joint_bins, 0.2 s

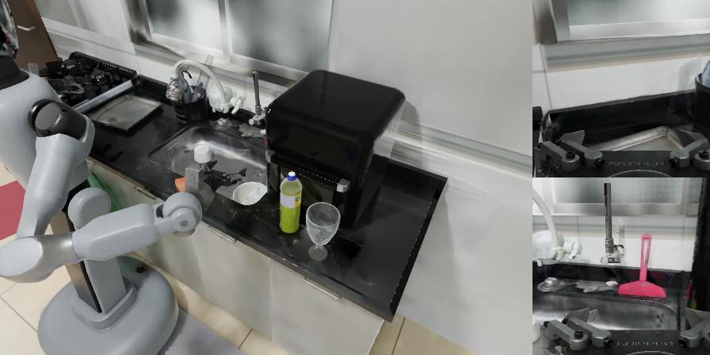R joints -125 62 98 113 51 -14 -51, 292 -525 294, 95 21 -23, 21 -98 0, 102. L joints 110 -62 -77 -135 -42 34 24, 418 342 294, 93 -26 -27, -27 -96 -2, 102. Camera -348 -1084 989, 62 41 -67, 54 -84 -1

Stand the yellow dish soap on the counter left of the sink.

128 136 132 123 128 131 129 255 128 128 128 128 128 128 128 255
